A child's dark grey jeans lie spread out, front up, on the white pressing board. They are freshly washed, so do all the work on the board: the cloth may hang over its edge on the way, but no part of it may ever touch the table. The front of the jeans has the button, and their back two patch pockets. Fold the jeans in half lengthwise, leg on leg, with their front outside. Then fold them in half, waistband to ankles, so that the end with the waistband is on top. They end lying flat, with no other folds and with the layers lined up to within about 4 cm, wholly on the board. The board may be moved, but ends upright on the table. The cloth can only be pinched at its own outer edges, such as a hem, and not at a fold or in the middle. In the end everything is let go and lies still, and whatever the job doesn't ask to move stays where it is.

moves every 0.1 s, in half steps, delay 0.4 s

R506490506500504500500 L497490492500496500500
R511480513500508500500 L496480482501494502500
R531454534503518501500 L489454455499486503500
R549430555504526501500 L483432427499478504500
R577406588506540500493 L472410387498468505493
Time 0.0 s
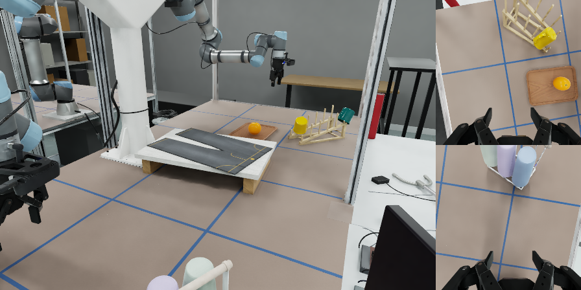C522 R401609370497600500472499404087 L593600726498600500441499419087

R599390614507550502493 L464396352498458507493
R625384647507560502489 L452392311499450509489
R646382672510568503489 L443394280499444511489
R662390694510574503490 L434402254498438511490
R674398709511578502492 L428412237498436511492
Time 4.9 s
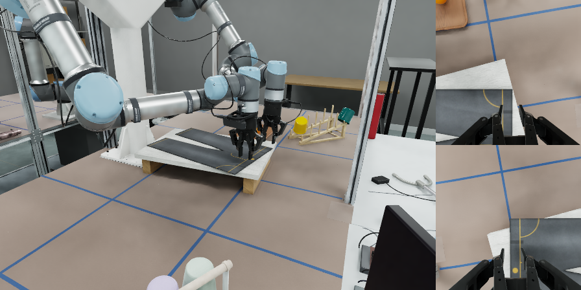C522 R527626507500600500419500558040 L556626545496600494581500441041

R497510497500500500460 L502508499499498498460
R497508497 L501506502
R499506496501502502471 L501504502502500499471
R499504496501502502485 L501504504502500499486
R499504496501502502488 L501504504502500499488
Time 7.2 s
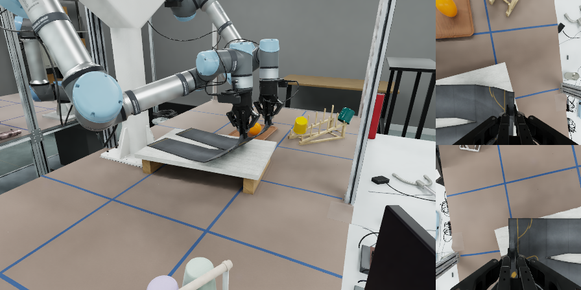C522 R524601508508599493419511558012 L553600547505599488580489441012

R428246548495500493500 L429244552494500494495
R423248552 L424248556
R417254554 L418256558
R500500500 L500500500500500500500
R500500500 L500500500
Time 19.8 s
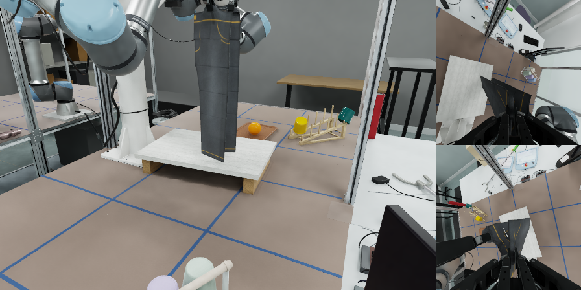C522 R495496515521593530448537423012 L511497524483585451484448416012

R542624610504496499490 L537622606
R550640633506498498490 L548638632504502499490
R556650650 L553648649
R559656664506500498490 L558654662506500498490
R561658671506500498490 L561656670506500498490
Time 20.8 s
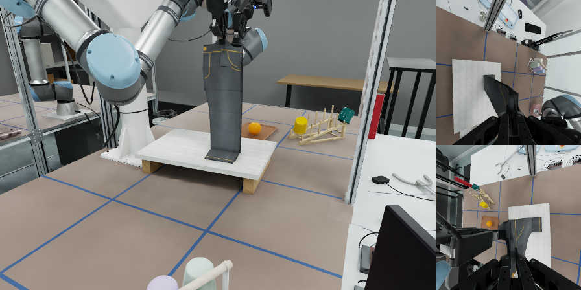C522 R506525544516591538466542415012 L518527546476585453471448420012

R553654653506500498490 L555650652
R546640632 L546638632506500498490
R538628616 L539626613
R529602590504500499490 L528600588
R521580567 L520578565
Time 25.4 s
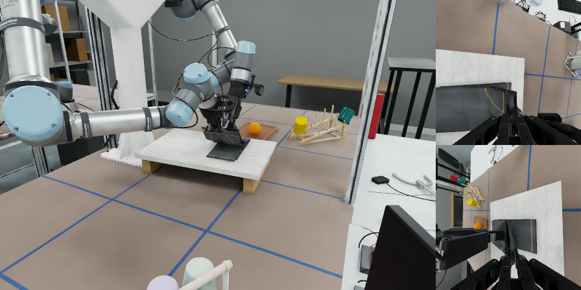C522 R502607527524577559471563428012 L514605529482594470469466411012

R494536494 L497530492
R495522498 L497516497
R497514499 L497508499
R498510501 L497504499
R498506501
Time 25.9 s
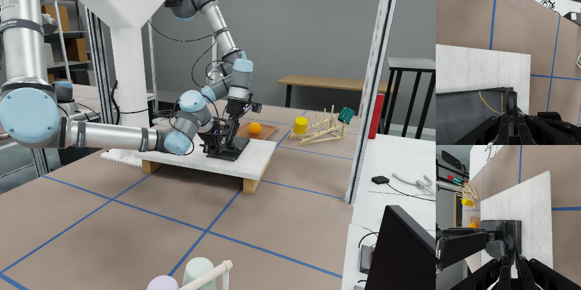C522 R500622522525575562473567431012 L512620525483595473468468411012

R498504501
hold
hold
R500498500500500500523 L500498500500498500523
R499496498500500500523 L500496500500498500523
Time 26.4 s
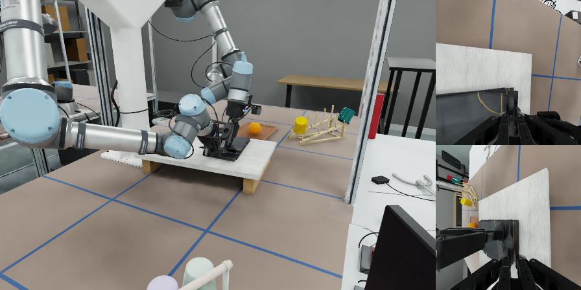C522 R500624522525575562473567431012 L512621525483595473468469411012

R499494498500500500523 L501494502500500500523
R499490496500500500523 L501490502500500500523
R497474491500500500516 L504474505500500500517
R495460485 L505460507
R492428471 L511424513
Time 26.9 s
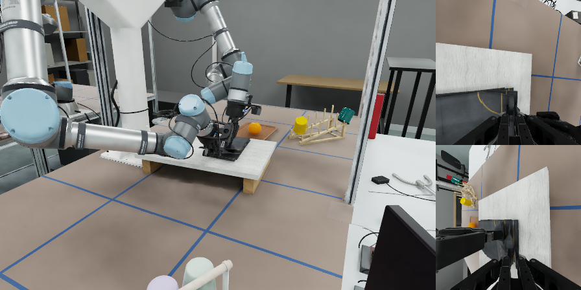C522 R500624522525575562472567431015 L512621524483595473468469411015

R487400462 L515392518
R484374453 L519364523
R481356445 L520344527
R479358446 L520346527
R480364448 L517350526
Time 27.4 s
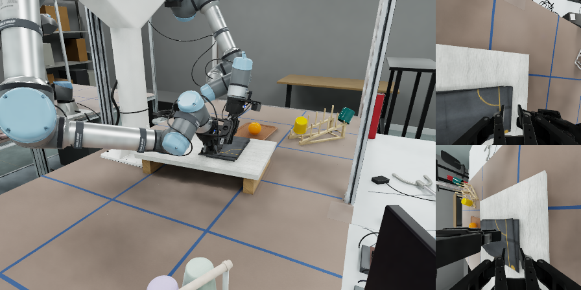C522 R499620521525575562472566431035 L512616525483595473468468411035

R484390459 L513378519
R489414468 L512404515
R493444479 L508438510
R495466487 L506462506
R497480492 L505478502
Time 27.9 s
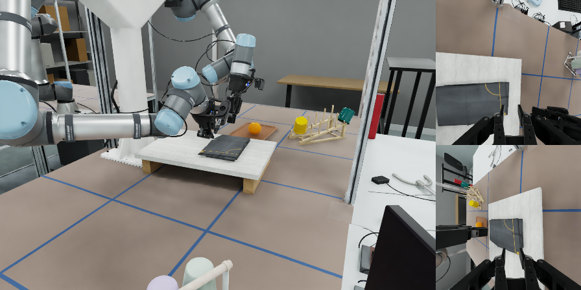C522 R496601513525575562472566431035 L514595528483595473468469411035

R501488496 L504488501
R501494497 L503494501
hold
hold
hold
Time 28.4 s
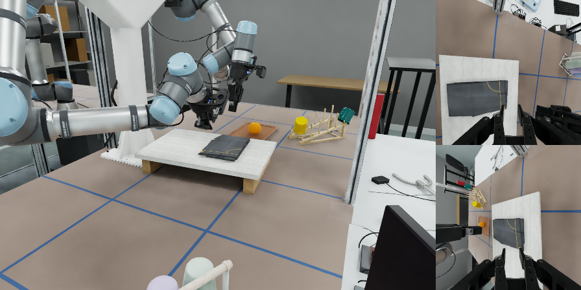C522 R495592510525575562472566431035 L515585530483595473468469411035

hold
hold
hold
L500504500
L500504500
L501504502
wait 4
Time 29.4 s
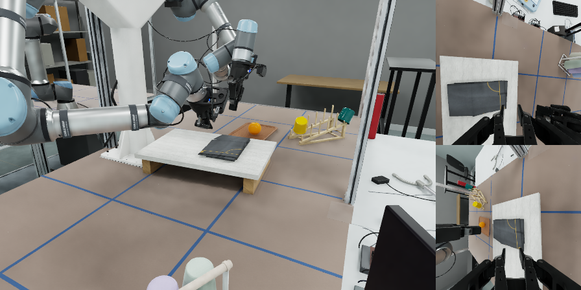C522 R495592510525575562472567431035 L515584530483595473468468411035

hold
hold
hold
hold
hold
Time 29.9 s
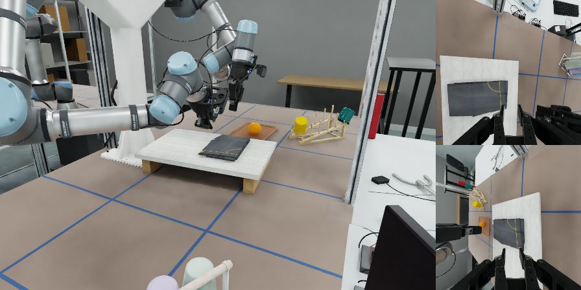C522 R495592510525575562472567431035 L515585530483595473468469411035

hold
hold
hold
hold
hold
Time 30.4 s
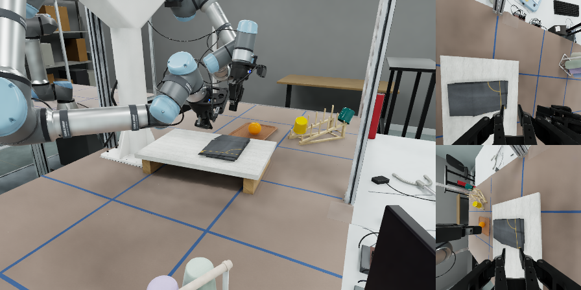C522 R495592510525575562472567431035 L515585530483595473468469411035

hold
hold
hold
hold
hold
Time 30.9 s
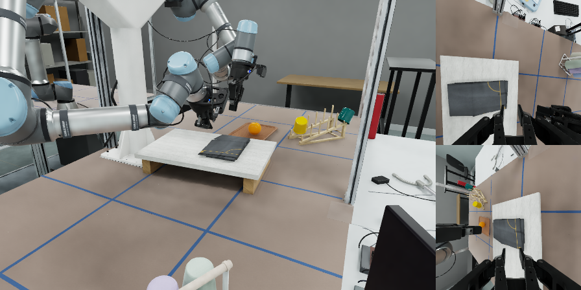C522 R495592510525575562472567431035 L515585530483595473468469411035

done
